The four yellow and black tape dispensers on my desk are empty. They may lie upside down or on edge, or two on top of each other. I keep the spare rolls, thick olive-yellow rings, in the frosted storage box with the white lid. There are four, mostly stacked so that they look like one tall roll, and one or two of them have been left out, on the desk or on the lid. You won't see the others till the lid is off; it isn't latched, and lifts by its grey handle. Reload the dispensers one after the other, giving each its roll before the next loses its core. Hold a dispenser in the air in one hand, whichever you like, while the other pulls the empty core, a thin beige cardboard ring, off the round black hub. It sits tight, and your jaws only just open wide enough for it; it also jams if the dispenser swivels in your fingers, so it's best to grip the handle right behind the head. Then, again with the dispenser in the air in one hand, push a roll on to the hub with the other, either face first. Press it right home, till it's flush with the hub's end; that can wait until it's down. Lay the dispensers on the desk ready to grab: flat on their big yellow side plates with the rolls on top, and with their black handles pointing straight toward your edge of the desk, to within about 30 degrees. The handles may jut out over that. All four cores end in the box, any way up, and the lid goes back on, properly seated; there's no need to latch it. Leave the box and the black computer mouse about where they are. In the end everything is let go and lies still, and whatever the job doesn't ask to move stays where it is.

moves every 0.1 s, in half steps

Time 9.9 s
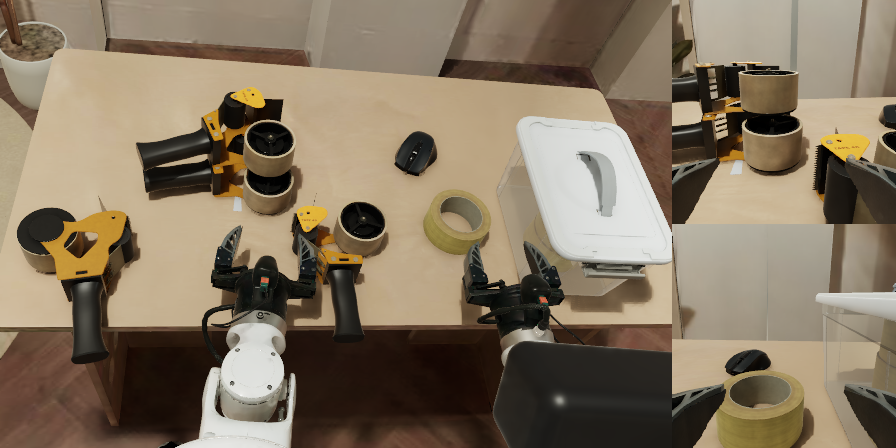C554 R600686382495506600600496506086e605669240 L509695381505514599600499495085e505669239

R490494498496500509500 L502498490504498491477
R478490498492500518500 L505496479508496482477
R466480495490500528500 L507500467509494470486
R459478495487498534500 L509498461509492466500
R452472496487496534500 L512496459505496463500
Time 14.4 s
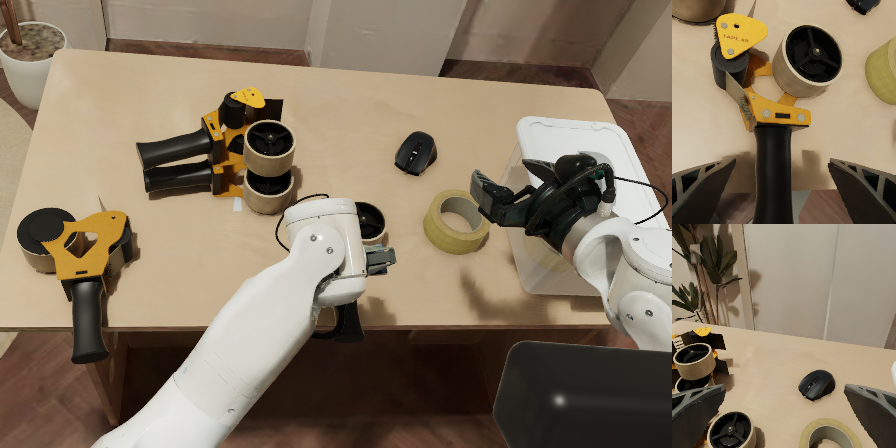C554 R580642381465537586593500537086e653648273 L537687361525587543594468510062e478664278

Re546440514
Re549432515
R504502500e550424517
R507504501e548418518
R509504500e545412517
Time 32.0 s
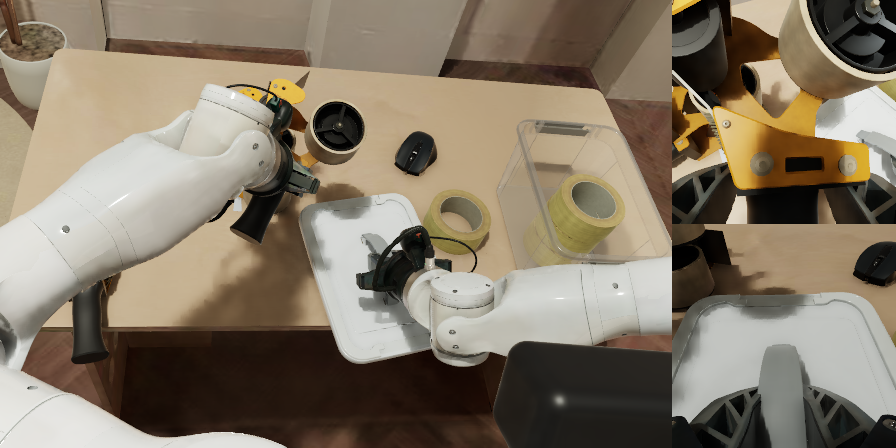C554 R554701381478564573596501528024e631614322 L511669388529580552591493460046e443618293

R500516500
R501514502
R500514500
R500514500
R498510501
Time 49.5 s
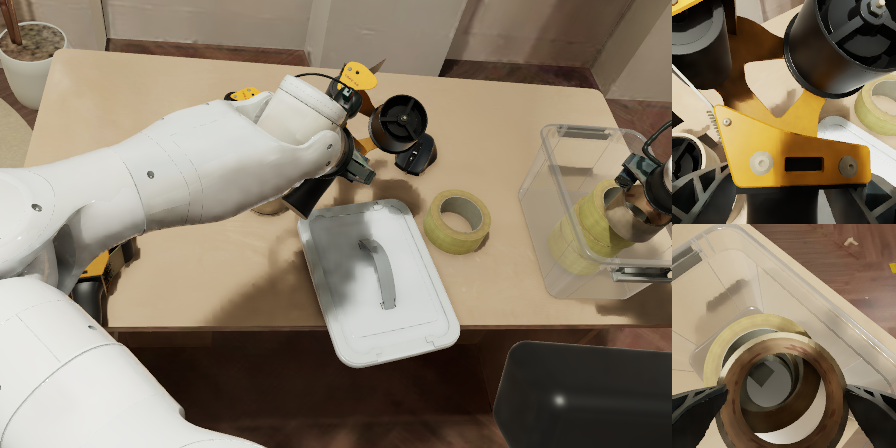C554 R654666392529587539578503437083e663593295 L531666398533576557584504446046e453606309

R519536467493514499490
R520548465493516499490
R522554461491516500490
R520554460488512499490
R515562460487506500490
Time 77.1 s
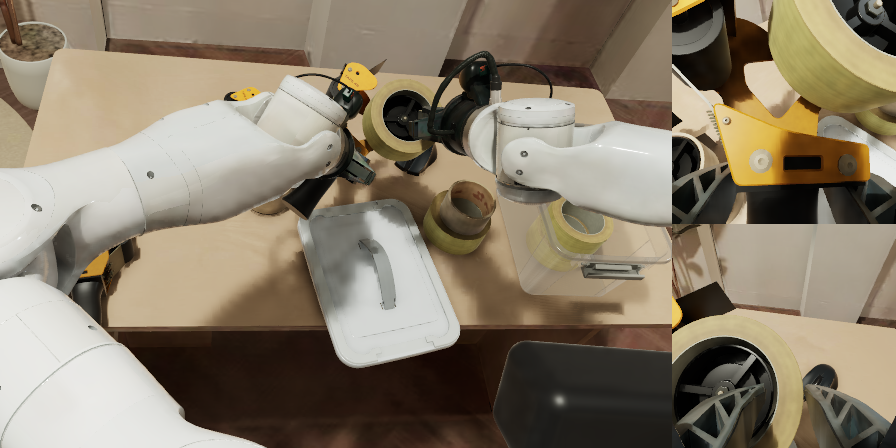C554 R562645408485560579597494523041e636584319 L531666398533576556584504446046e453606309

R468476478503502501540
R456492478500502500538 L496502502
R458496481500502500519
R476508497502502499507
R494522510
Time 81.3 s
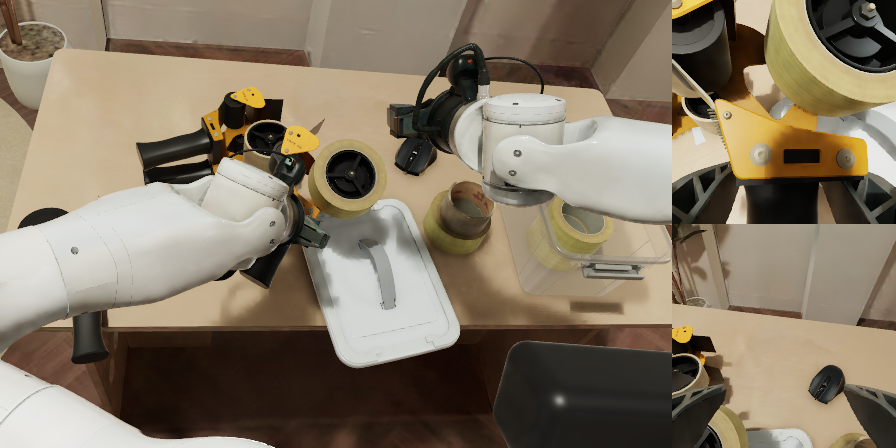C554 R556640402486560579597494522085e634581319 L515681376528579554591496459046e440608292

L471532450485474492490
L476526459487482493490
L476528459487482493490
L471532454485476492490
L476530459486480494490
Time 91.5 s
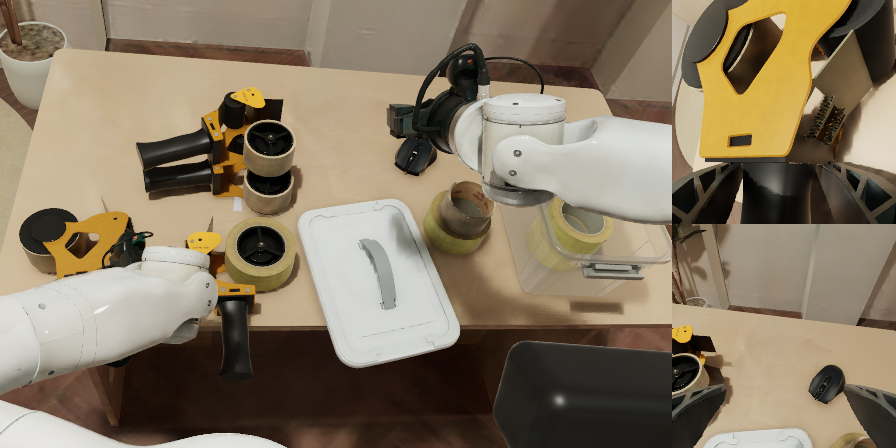C554 R556640402486560579597494522085e634581319 L444707354445577533583552520046e438615284

L494450510
L484450522505498504490
L476444540505498504490
L465432557505498504490
L459420576507498501490
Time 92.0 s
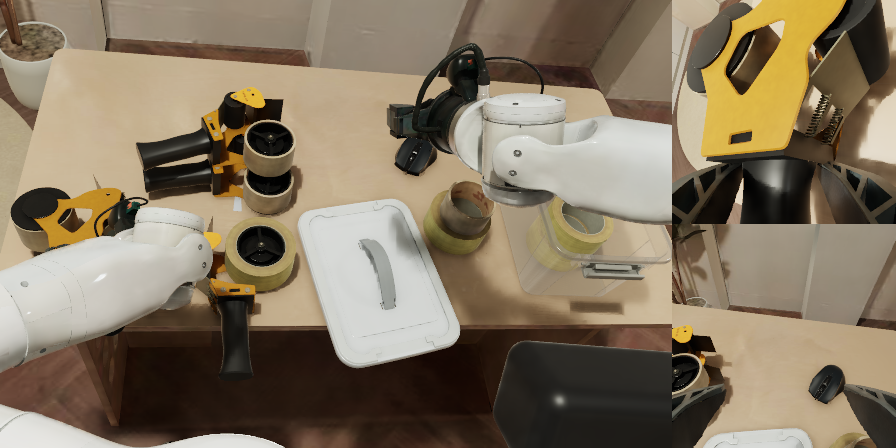C554 R556640402486560579597494522085e634581319 L442697360446578532584551518046e437611283

L461418580509498495490
L468432567511500483490
L474448550513502473490
L473456539513502468490
L474458541514502467490
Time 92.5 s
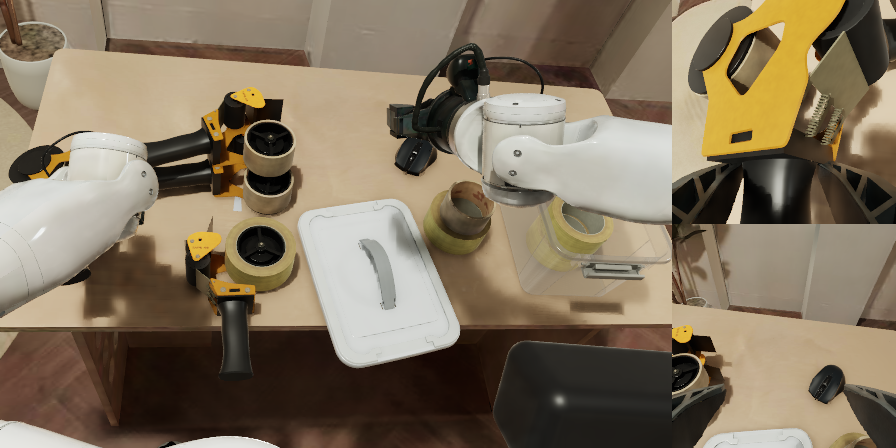C554 R556640402486560579597494522085e634581319 L439687373468587539595527518045e435606279

L474458541515502469490
L474460541514502470490
L477462542514502470490
L478464544516502471490
L482474543516502471490
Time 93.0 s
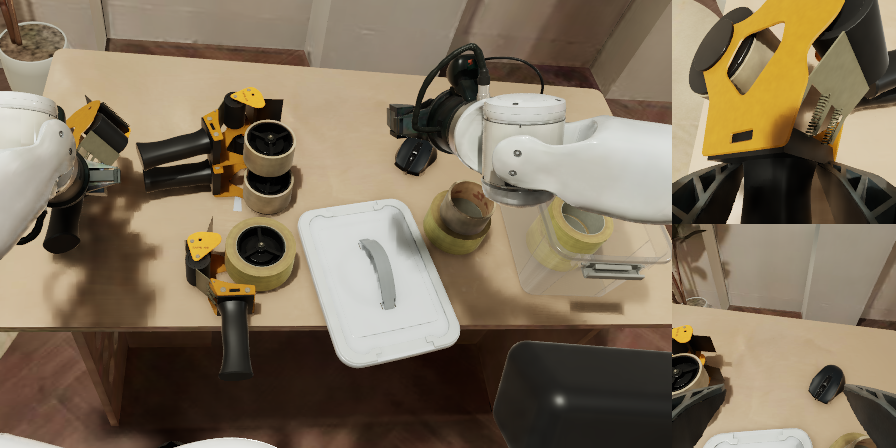C554 R556640402486560579597494522085e634581319 L439681382499587549599493514045e434605275

L489482542514502470490
L500502530514504470490
L508516516515504469490
L507530496514504470490
L504532486514504470490
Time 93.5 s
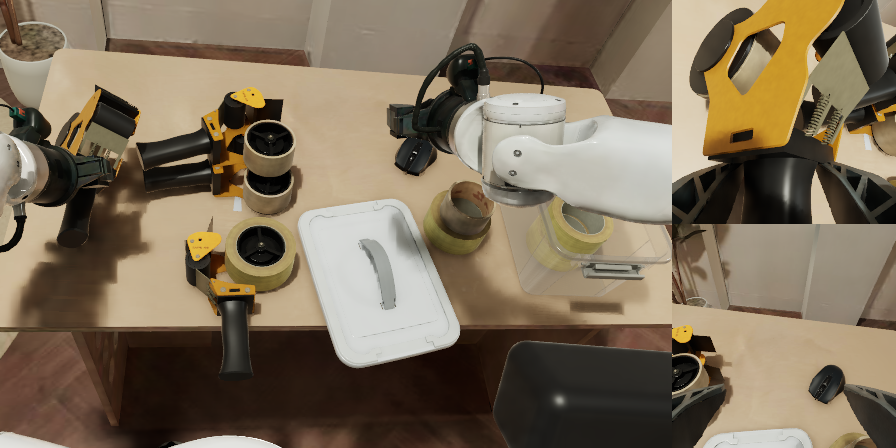C554 R556640402486560579597494522085e634581319 L444683387529576558592461505045e434606276

L499532480514504470490
L498532479515504472490
L499532478516504471490
L504534478515504469490
L504534478515504472490
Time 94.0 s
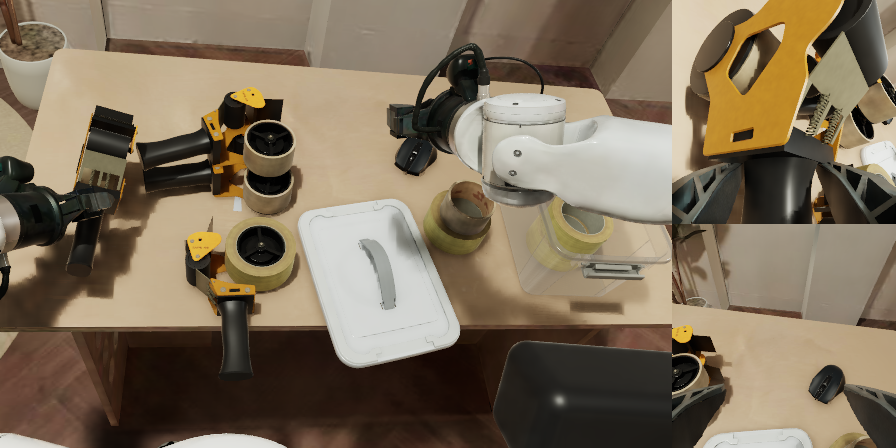C554 R556640402486560579597494522085e634581319 L448690381553554565576435492045e435611276

L504534478515504474490
L503528480515502476490
L500526482510502481490
L494524489506500490490
L494526497e509530504
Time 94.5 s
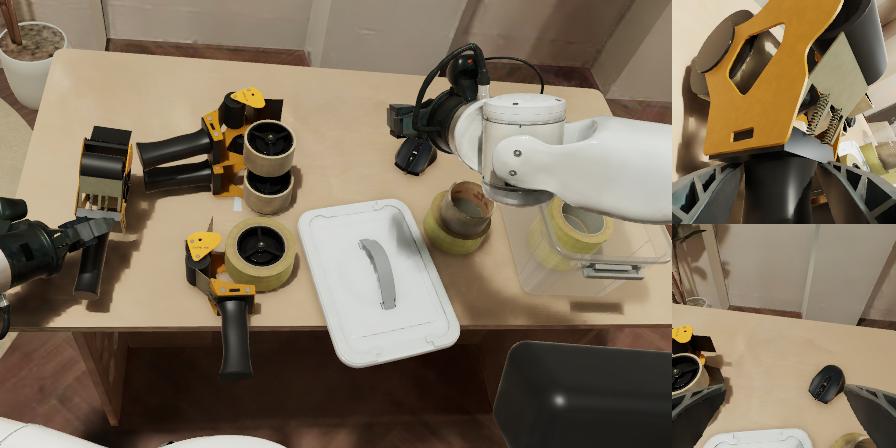C554 R556640402486560579597494522085e634581319 L450697377563538568563424484045e438619281

L496514500e506520499
L496506505
L494510506
L496512505
L496514505
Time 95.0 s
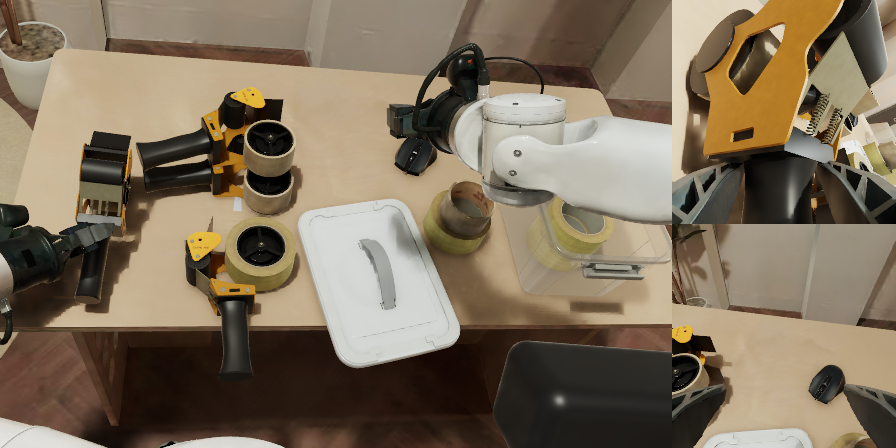C554 R556640402486560579597494522085e634581319 L450699377563536569562424483045e439623281

L496518502
L496518500
L495514498499500503514
L492510498499500503508
L492508498499500503506
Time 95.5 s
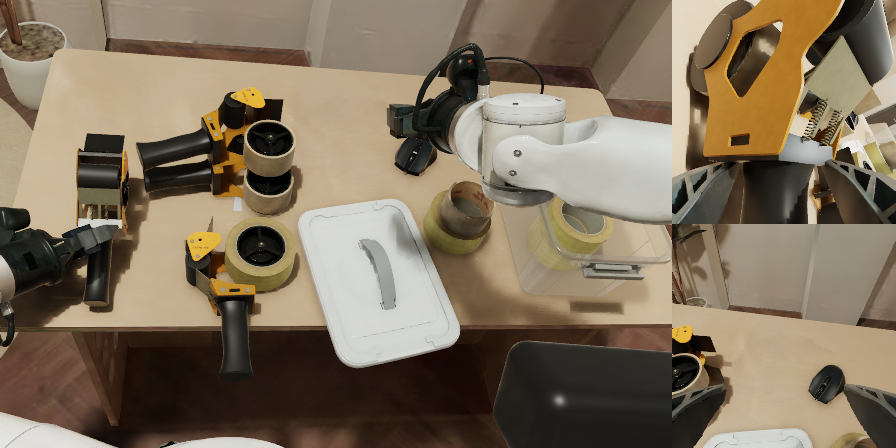C554 R556640402486560579597494522085e634581319 L450701377563535569562423483054e440625283

L496506500
L497506499
L497504499
hold
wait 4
L484492479499500503500
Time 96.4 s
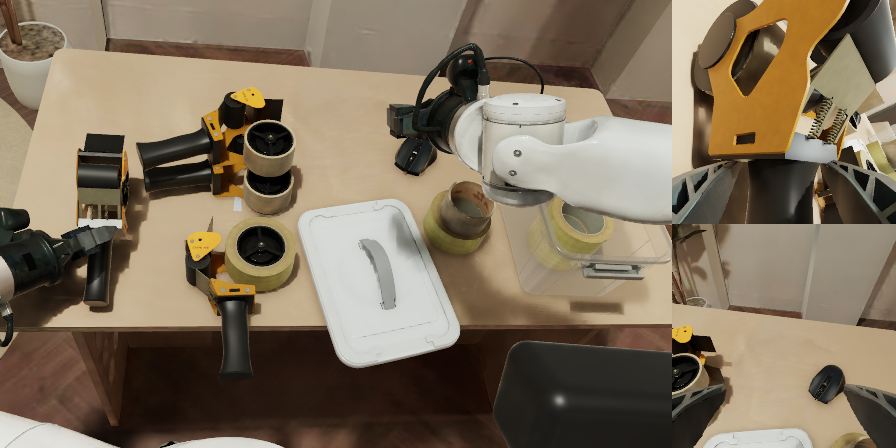C554 R556640402486560579597494522085e634581319 L449701377563536569563424483053e440624282

L469484458
L469484460490506515509
L486488474481514524509
L499476494483514527505
L499474498484510529500
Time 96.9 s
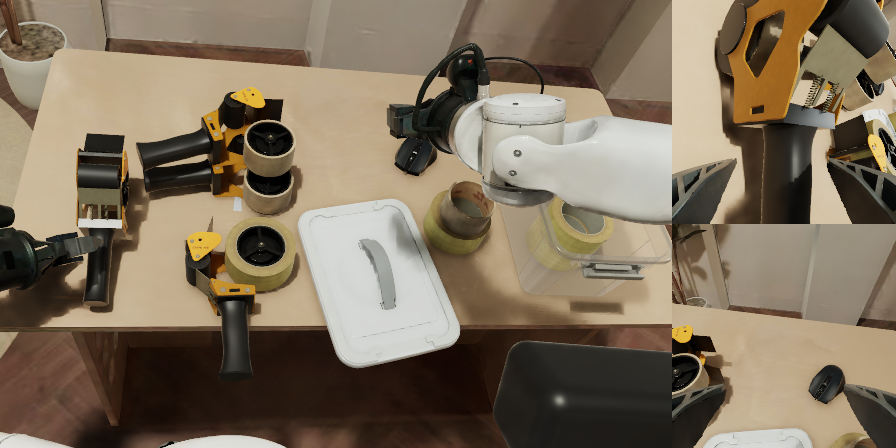C554 R556640402486560579597494522085e634581319 L444699369559557557575435487061e435614276

L503472501483506527500
L505472504481504528500
L508472507482502530500
L511472508485502531500
L513474507485500531500
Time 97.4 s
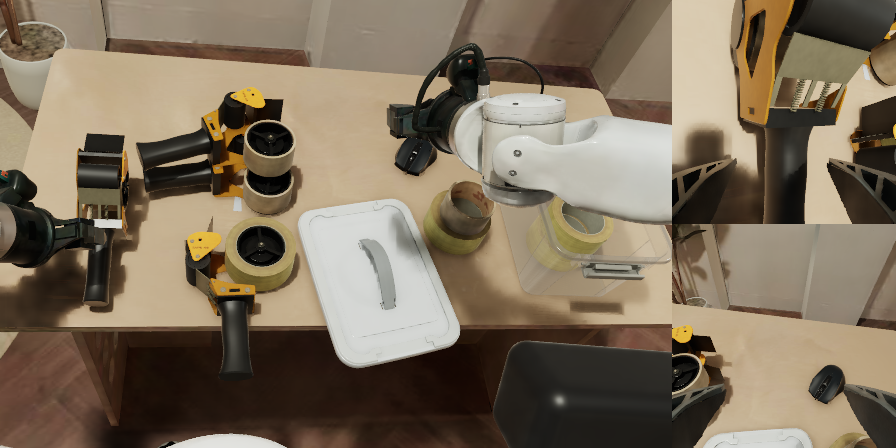C554 R556640402486560579597494522085e634581319 L444696368540581543591458497061e433607272

L515474508486498530500
L519474506486496530500
L518478504487494532500
L522480504495492532500
L529482503499492532500
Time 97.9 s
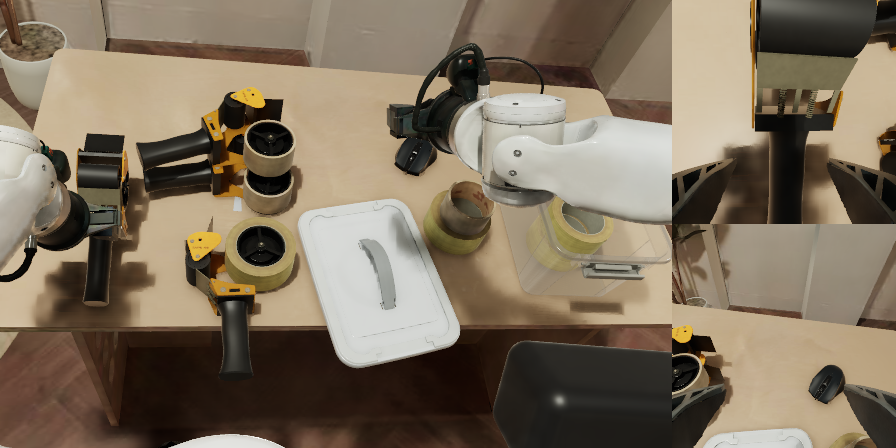C554 R556640402486560579597494522085e634581319 L445692368509593536599487507061e433605272

L530484497502492533500
L530484497506492533500
L534488496508494532500
L533492494508494532500
L535498488508494532500
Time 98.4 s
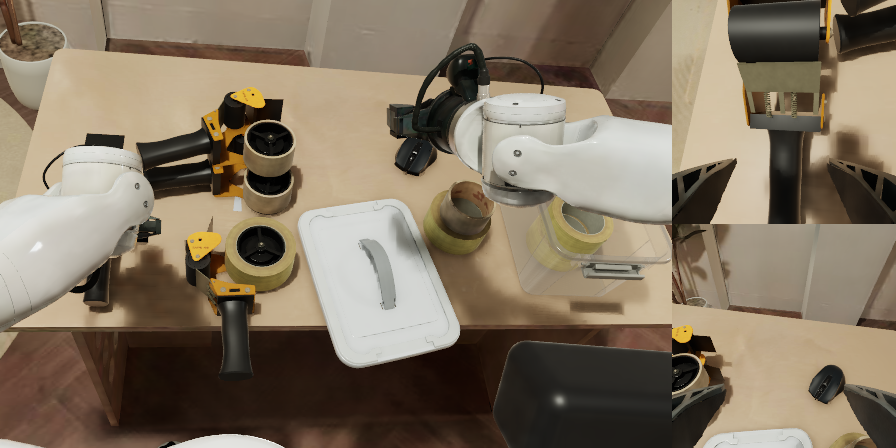C554 R556640402486560579597494522085e634581319 L450688368476588541597519517061e433607274

L536502487509496529500
L527504490505500518500
L520506491506500515500
L512502493508498519500
L524506490505500518500
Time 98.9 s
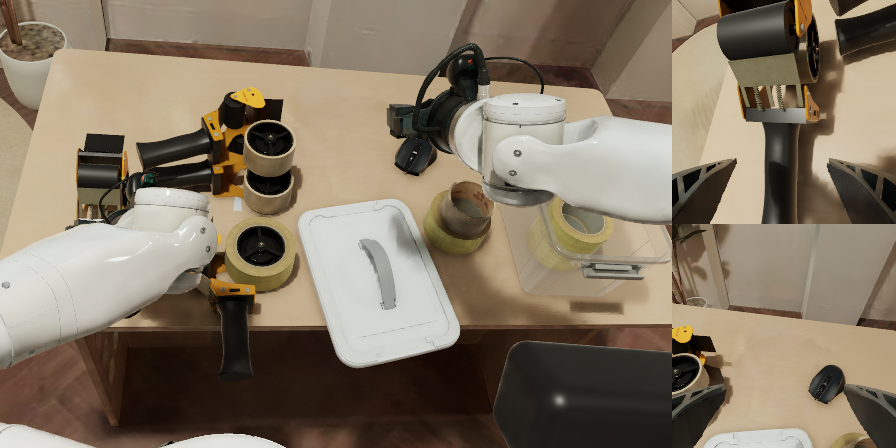C554 R556640402486560579597494522085e634581319 L454688366458578546591536522061e435610280

L517504493505500513500
L517504493504500512500
L516502492504498516500
L518504495504500512500e510524515
L512506498e505516504
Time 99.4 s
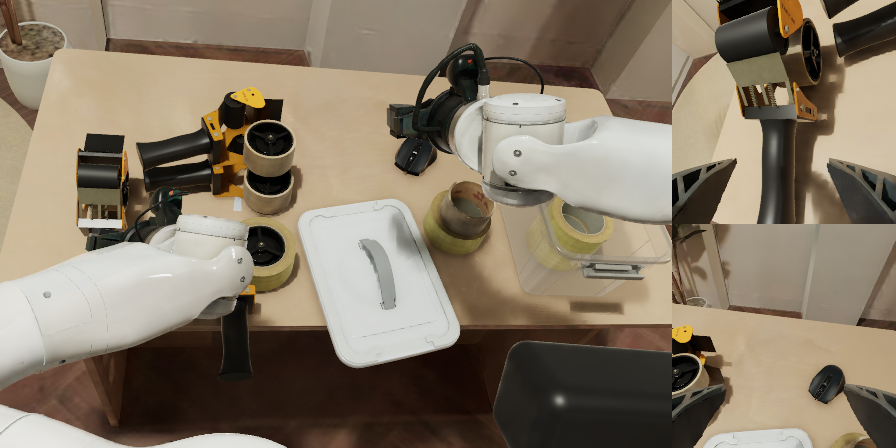C554 R556640402486560579597494522085e634581319 L457688365449571548586545524061e437614284

hold
hold
hold
L488516511
L474532523
L460546528496500502500
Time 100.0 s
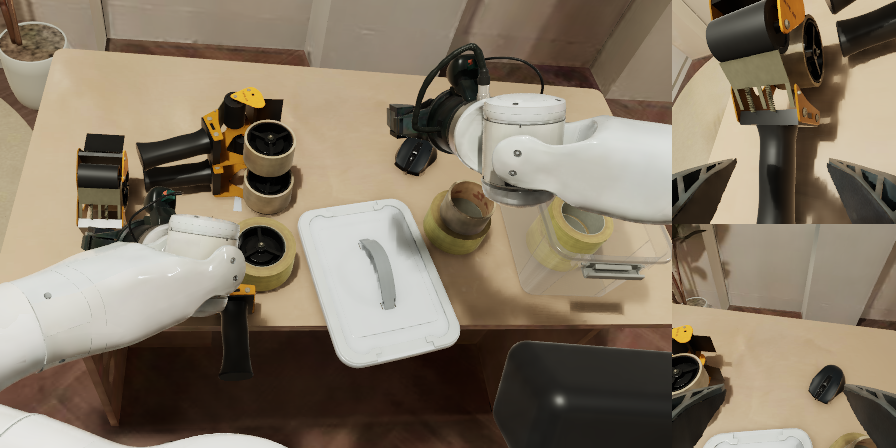C554 R556640402486560579597494522085e634581319 L454692368449571549586545524061e438615284

L462548527
L465542523
L481524510
L485518510
L488520516
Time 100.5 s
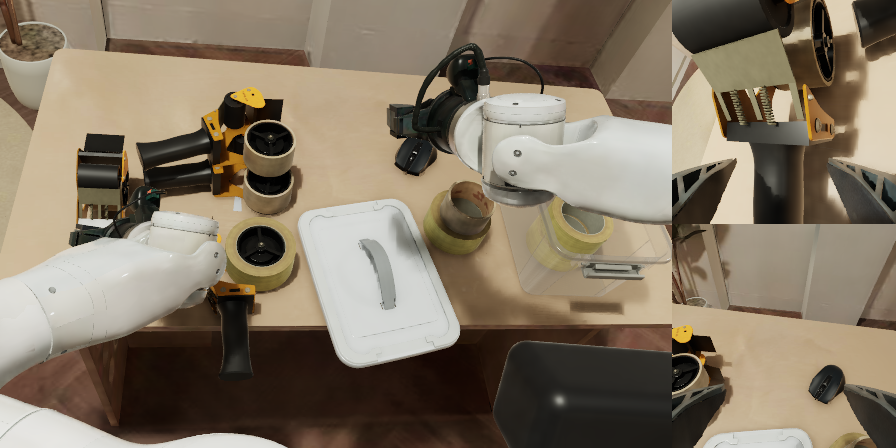C554 R556640402486560579597494522085e634581319 L448700373449571548586546523061e439618287

L483520516
L489516513
L491512509
L495508507500502500485
L494506510500502500485
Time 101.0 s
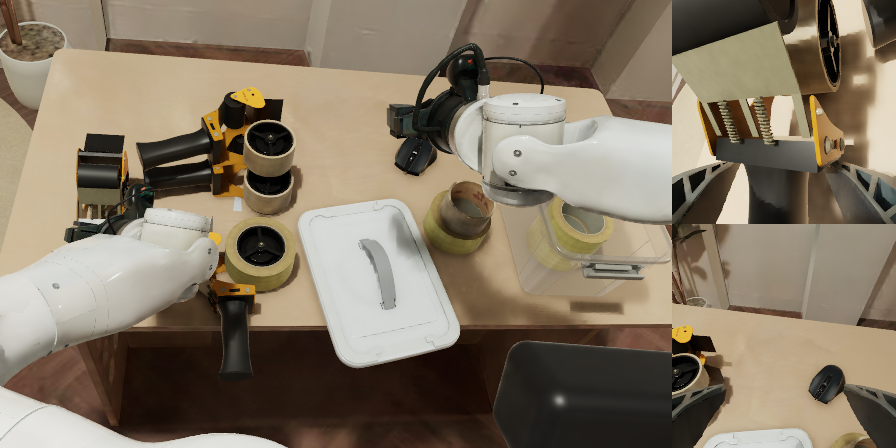C554 R556640402486560579597494522085e634581319 L445703376449571548586546523052e440619288

L495508512499500498491
L493508513
L495504512
L497500506
hold
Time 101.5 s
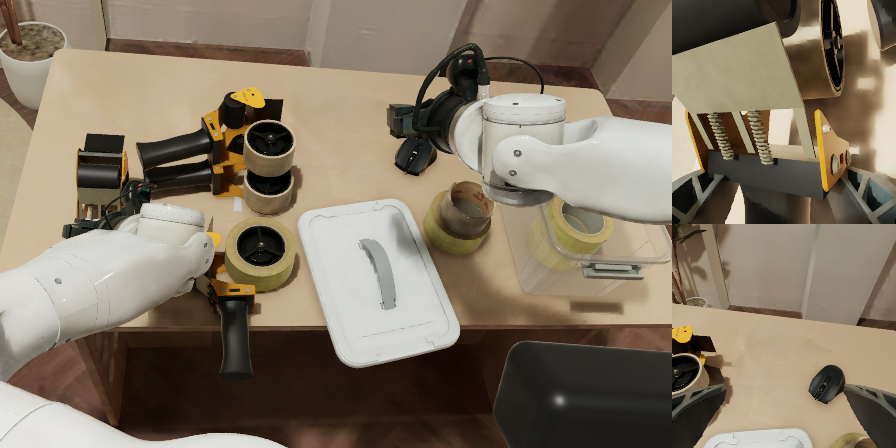C554 R556640402486560579597494522085e634581319 L444704378449572548586545523047e441619289

hold
hold
L501500502500502500460
L501500502500500500460
L500500500500500500460
L500500500500500500460
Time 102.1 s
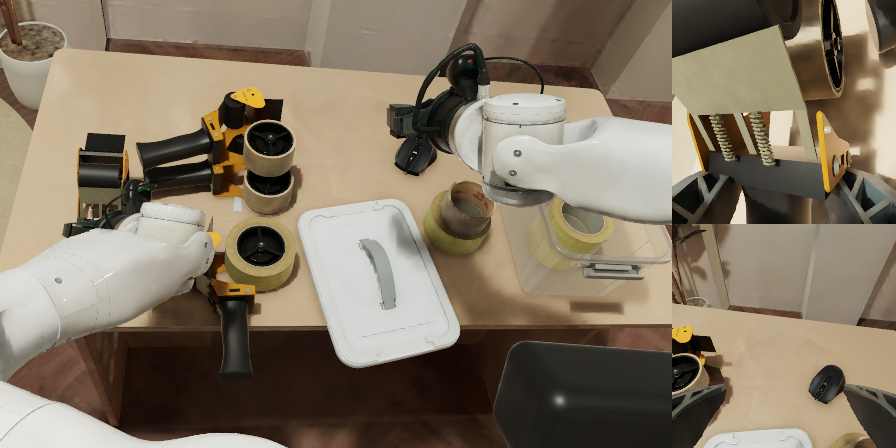C554 R556640402486560579597494522085e634581319 L444704378450572548586545523042e441619289

L500500500500500500460
hold
R483504507498494505500 L500474500
R467508511498486513500 L500446500
R461510516497482515500 L486424503
R461510516495482516500 L475418504
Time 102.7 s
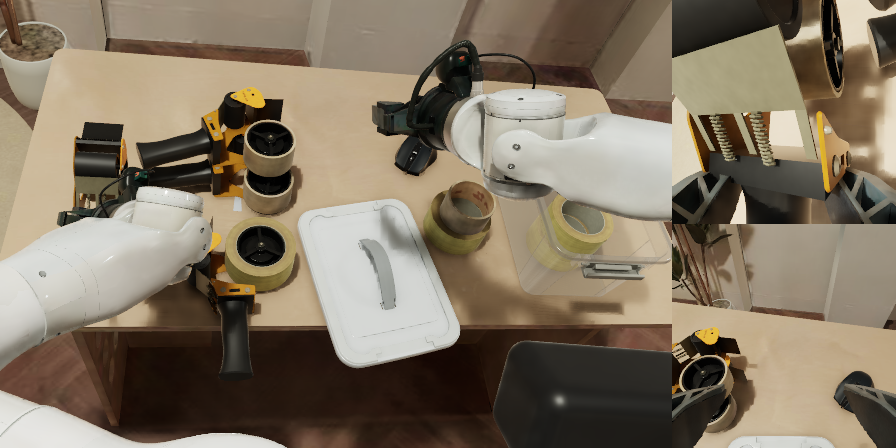C554 R549641404472559575594503533085e634584320 L443695377450573547587545522042e439615287

R464508517495484516500 L471424502
R464508517497484515500 L483422507
R462510518497482515500 L491418509
R461510516497482515500 L495414512
R482506512498490510500 L496444509
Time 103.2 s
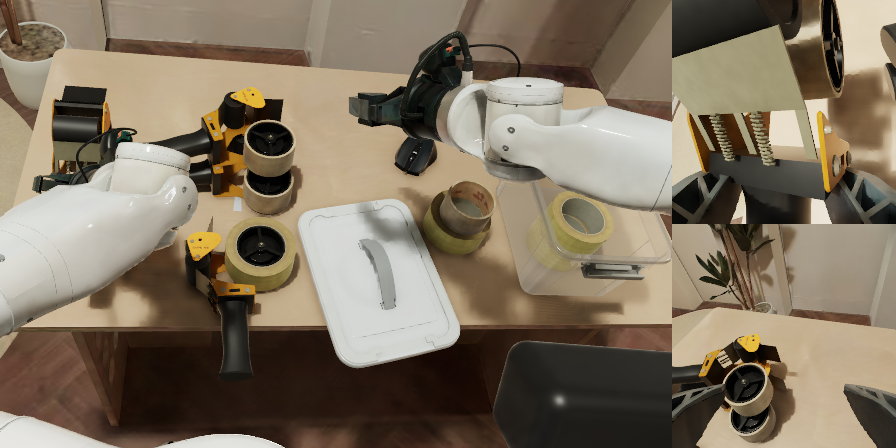C554 R539643408453556568587516547085e633588322 L440678378450573547587545522042e436610282

R476506510497490511500 L516452517504504495490
R462508513497482515500 L535448520503506489490
R461510516497482515500 L539438527507506487490
R465512514496484514500 L546448527505510484490
R456510512495482516500 L558462528505514479490
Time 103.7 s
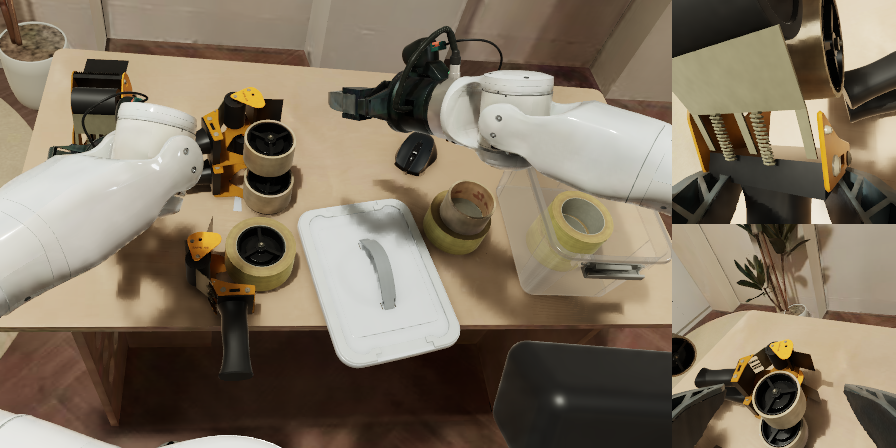C554 R529645410436551557575529559085e629592324 L450668382463577551593534516042e436607282

R463510511497484515500 L553466528506512481490
R473508510497488511500 L555472527505512479490
R473506505498488510500 L566476531506514477490
R477504503498490510500 L558478528505512479490
R489506501498496505500 L557480526505510479490
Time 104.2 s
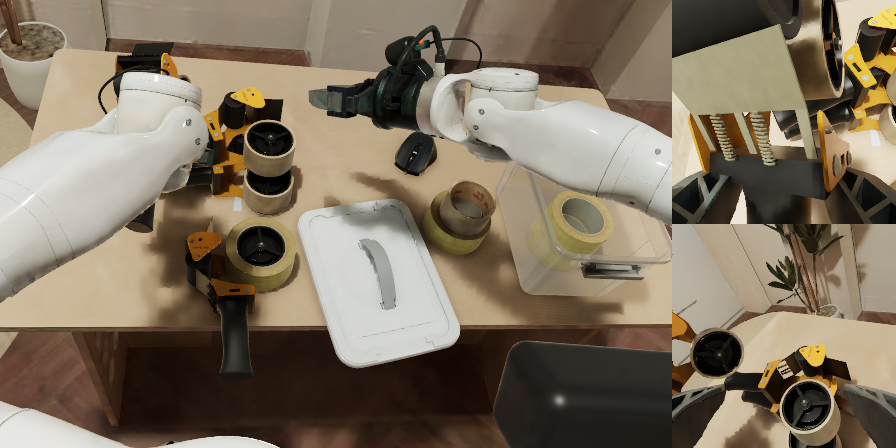C554 R522646411425545548565537566085e625597326 L466664387484581556599515506042e437607284

L562482528506512477490
L560482527505512479490
L558482528505512479490
L565482529506512477490
L559482525505510479490
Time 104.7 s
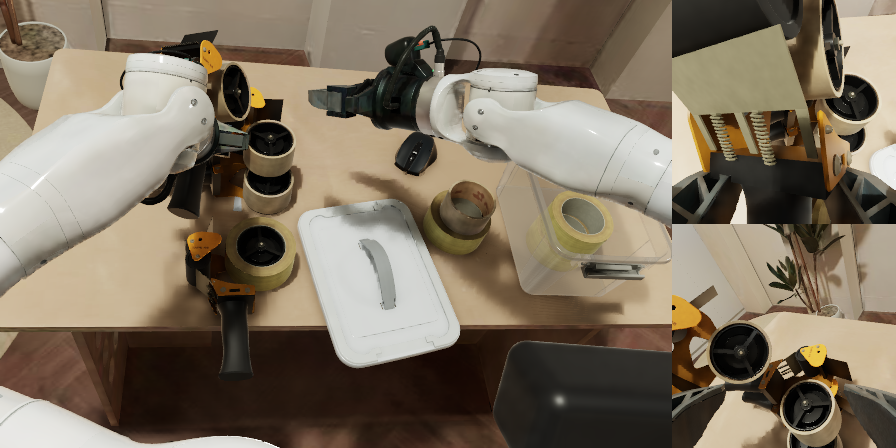C554 R522646411425545548565537566085e624597326 L482662393507581559600495494042e438608288

L553484524504510482490
L550486521504510482490
L546488519503508485490
L534488516502506487490
L523490513502504492490
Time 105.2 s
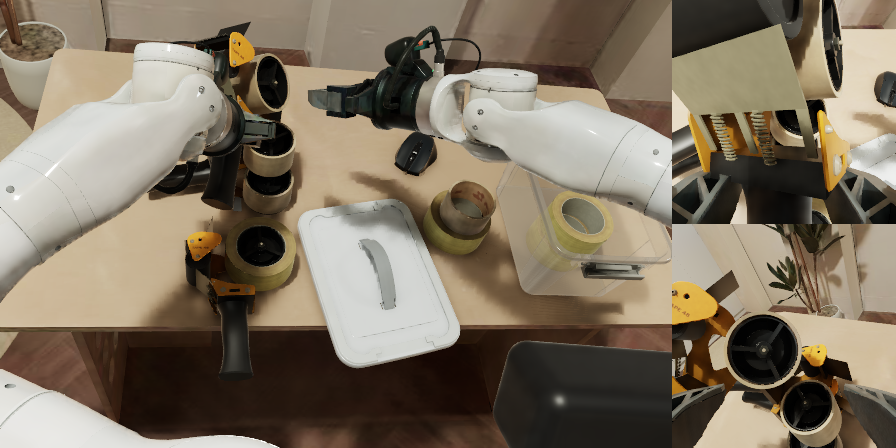C554 R522646411425545548565537566085e624597326 L493660397522578558598482487042e440609291

L517490511503504494490
L519492510503504494490
L519490510503502494490
L516490509503502494490
L516490509503502494490
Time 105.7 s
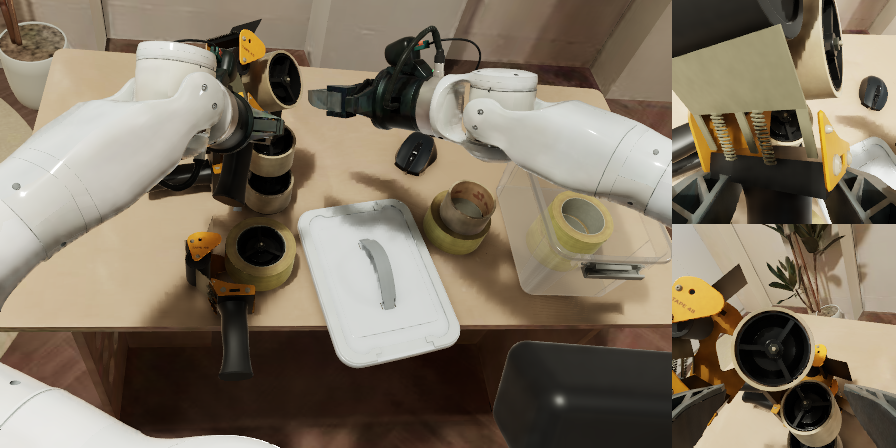C554 R522646411425545548565537566085e624597326 L497659398528576559596478484042e441609292

L514492509502502495490
L515490508502504495490
L510492506
L506492506
L503494505
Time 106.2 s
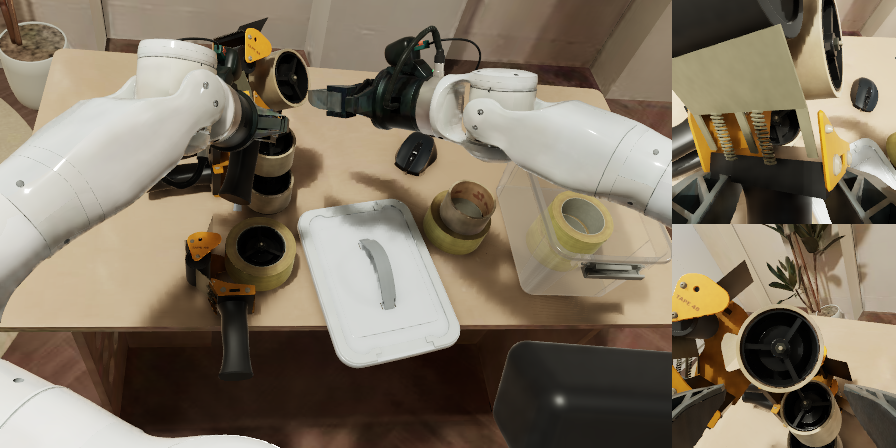C554 R522646411425545548565537566085e624597326 L499659399531575558595475482042e441610293

L502492504
L500492504
L500492504
L499496503
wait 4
R481512510497498499500
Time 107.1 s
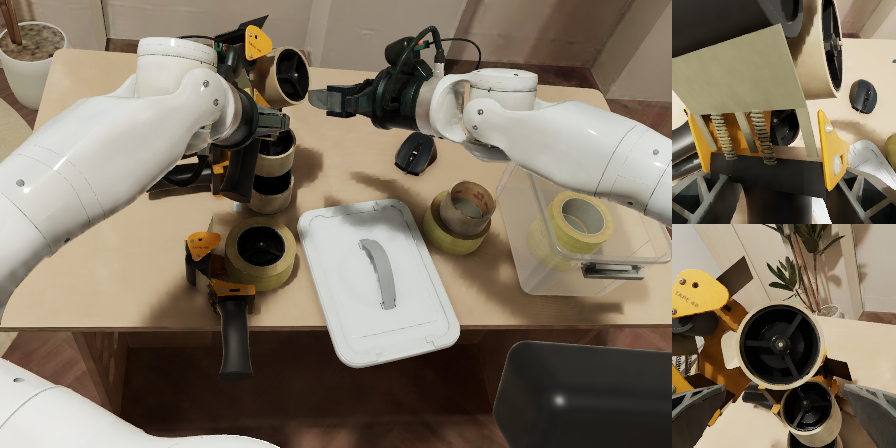C554 R521647412425545548565537566085e623598326 L499658399531575559595475482042e441610293

R461524521495498498500
R453536523493500499500
R459536522
R466532518
R474518519
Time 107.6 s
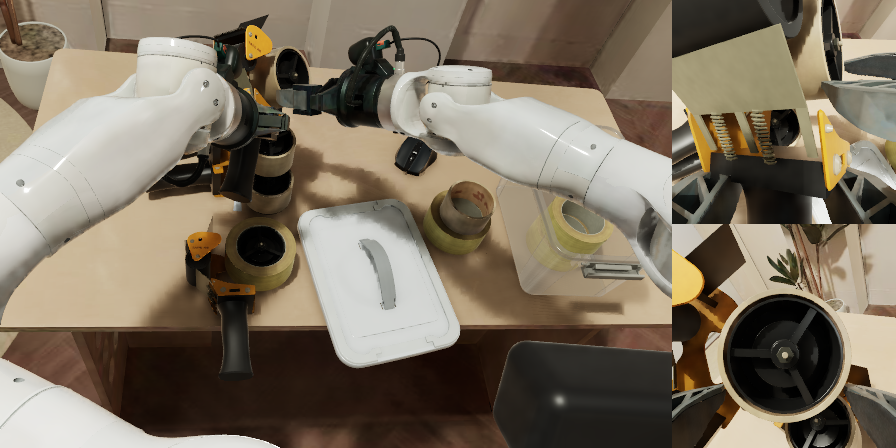C554 R510653417425547546565540565085e610602329 L499658399531575559595475482042e441610293

R479510520
R484504520
R490504515
R493494517
R492484523
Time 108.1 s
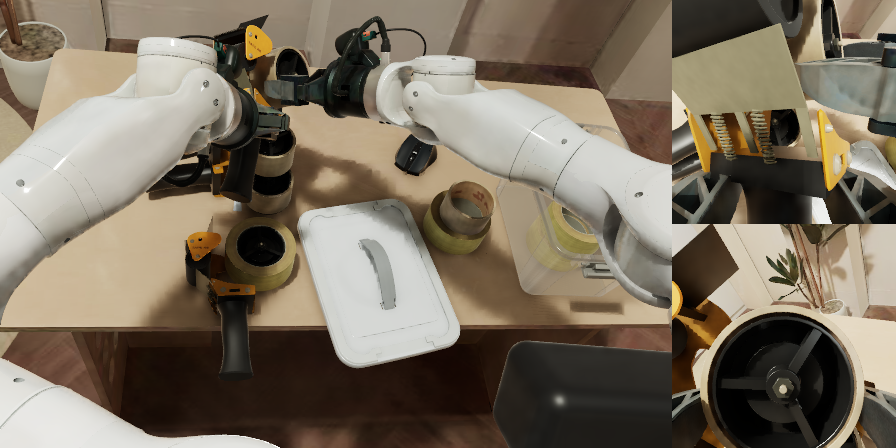C554 R506653421425547546565540565085e602604330 L499658399531575559595475482042e441610293

R495488516500500500460
R499494507500500500460
R501498502500498500460
R500498500500500500460
R500498500500500500460
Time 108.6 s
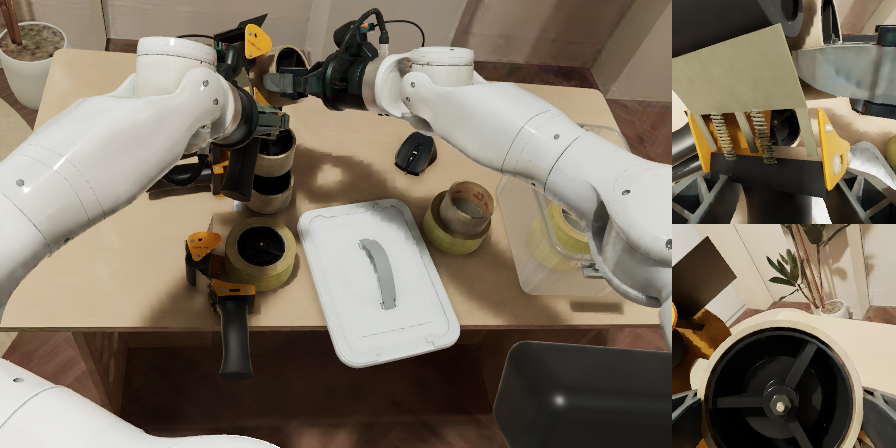C554 R506653422425547546565540565083e599604330 L499658400531575559595475482042e441610293

hold
R500488500506498499490
R500478500512496498490
R511466494512496498490
R519460490511496499490
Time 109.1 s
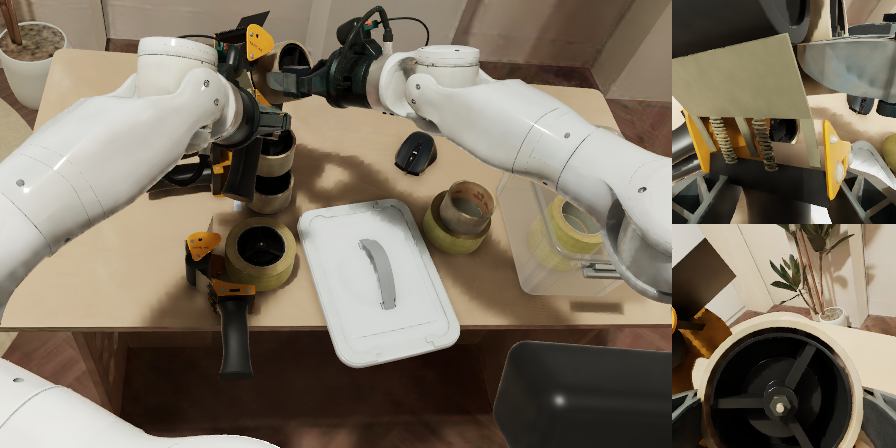C554 R507649422424545547564534569083e603601330 L500658399532575559595474481042e441610293

R532456483506498499490
R540458481 L494502501
R542456480 L495502503
R542456480
R522474486 L504496500
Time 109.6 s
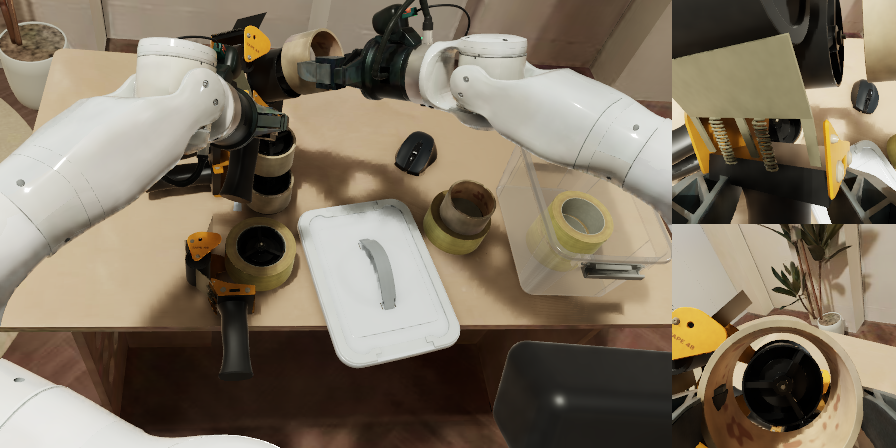C554 R517639418425545548564533570083e616594328 L499659399530575559595475482041e441610293

R503492494 L504496500
R495502496 L504496500
L503496501
L503496501
hold
R528500506500500496490
R559498514500500491490
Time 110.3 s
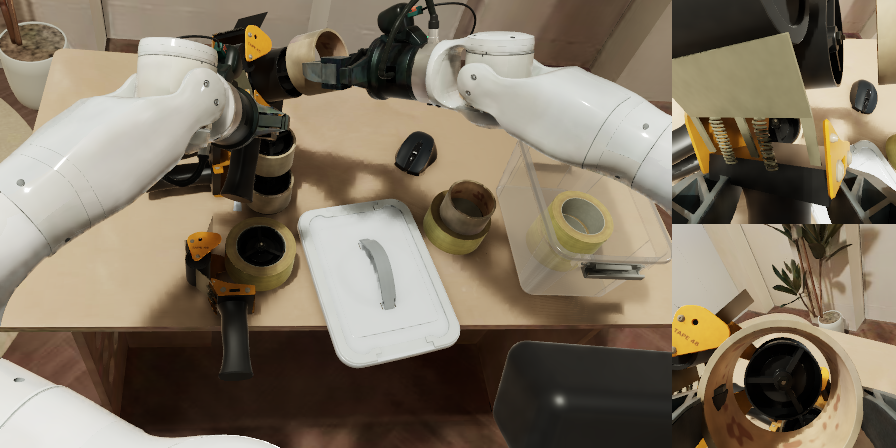C554 R520639417425546547564532570083e618593328 L499658399531575559595475482041e441610293

R550496517
R548498513500500491490
R561502508499498485490
R580496519500500484490
R552496513501500488490
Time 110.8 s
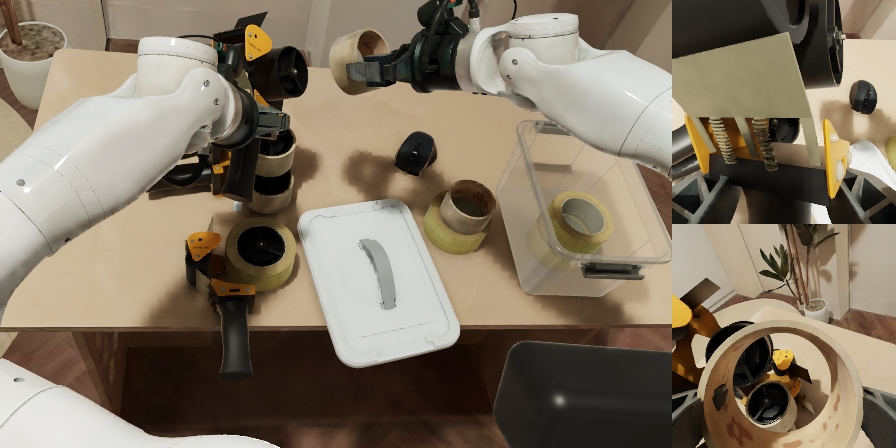C554 R535639420430554546566525570083e624589326 L499658399531575559595475482041e441610293

R553498510501500488490
R565500506500500484490
R582500513500502482490
R552498509501500488490
R554500508501500488490
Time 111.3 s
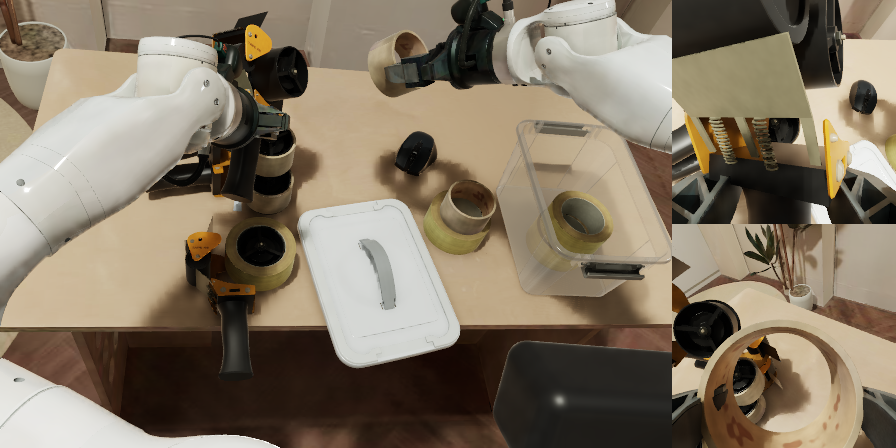C554 R549639421437562546568518571083e627585324 L499658399531575559595475482041e441610293

R566504505500500484490
R581502511500500482490
R553500506501500488490
R554500508501502488490
R565504504499500485490
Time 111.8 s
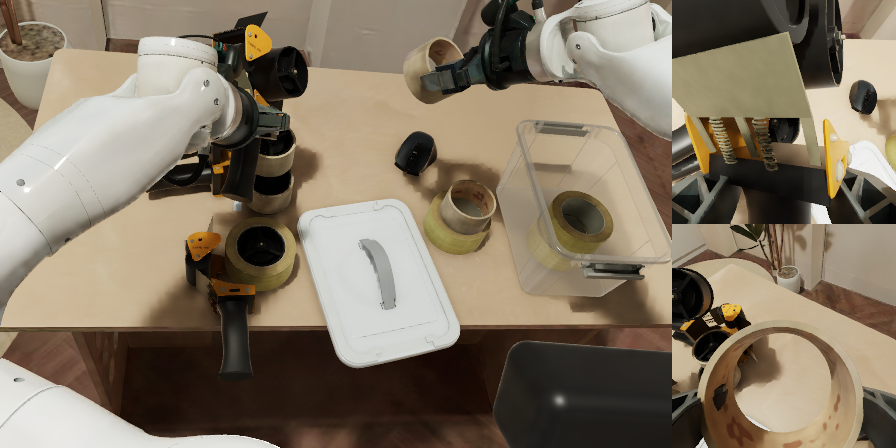C554 R563640422445570545569509572083e630582322 L499658399531575559595475482041e441610293

R579504508500500482490
R557502508501500488490
R555502505501500488490
R568506505500500484490
R581506507500500482490
